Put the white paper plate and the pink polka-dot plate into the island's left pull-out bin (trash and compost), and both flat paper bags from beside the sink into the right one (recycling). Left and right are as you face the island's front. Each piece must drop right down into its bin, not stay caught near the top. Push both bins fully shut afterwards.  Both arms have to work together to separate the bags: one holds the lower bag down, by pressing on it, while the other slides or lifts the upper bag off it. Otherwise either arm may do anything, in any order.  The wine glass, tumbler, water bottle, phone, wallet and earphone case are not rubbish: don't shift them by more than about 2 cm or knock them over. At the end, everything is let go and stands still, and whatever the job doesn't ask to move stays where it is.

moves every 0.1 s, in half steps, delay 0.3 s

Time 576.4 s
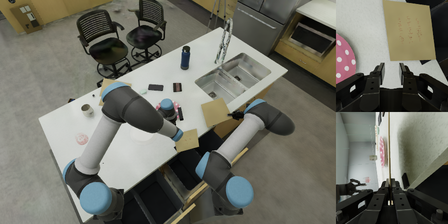C557 R618817443404526513526597498003 L508800408520598503513500401026

R500504500
R498504499
R498504499
R497504498
R498504499
R498504499
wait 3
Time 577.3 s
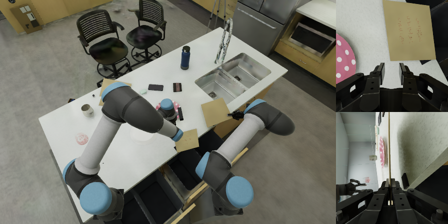C557 R618817443404526513526597498003 L508800408520598503513500401026

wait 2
R501498498
R503494495501500496498
R509488487503500492498
R515478477504498486498
R520468466509496479498
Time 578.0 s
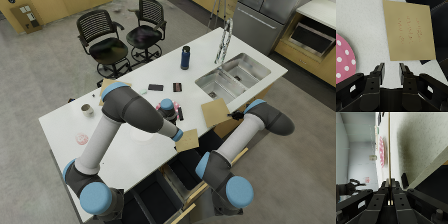C557 R618818443404526513526597498003 L508800408520598503513500401026

R525458454510496473498
R527450441514496468498
R527442429515496462498
R526436417516496458498
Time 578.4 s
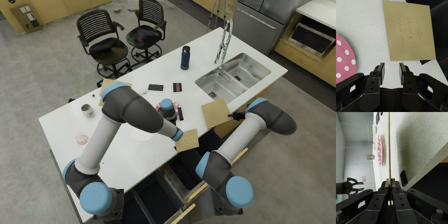C557 R619816440405530513530595500003 L508800408520598503513500401026

R524430406515498452498
R519426395514498449498
R513422386515500445498
R506420379513502444498
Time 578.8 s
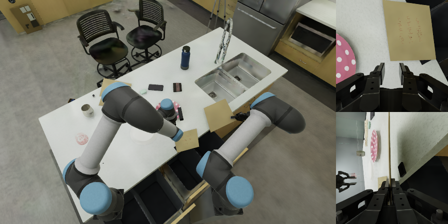C557 R622811432410543513544590506003 L508800408520598503513500401026

R498418372514502442498
R492418367512504441498
R484418367511506443498
R477420368509508443498
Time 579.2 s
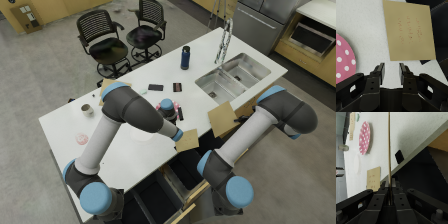C557 R623802419422560516562578511003 L508800408520598503513500401026

R472424371509510446498
R468428378508510448498
R467434387508510452498
R467442397506510458498
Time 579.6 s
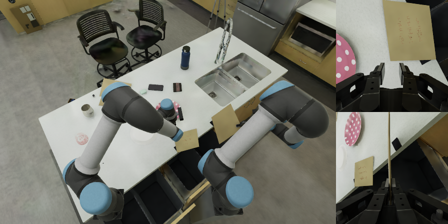C557 R621793403438576521579560513003 L508800408520598503513500401026

R470450411504510464498
R474460427503508471498
R479470448503506478498
R487480465502504487498
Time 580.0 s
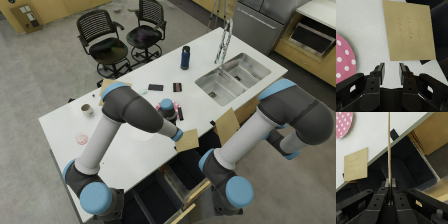C557 R617785390455586525589543512003 L508800408520598503513500401026

R493486481501502491498
R498492489
R499494494
R501496496
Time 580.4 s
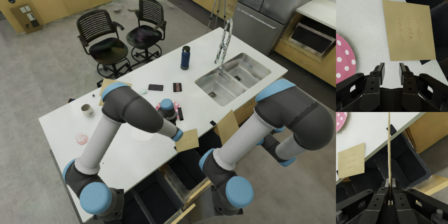C557 R615781383465589527593534510003 L508800408520598503513500401026

R501496498
hold
hold
R500504500
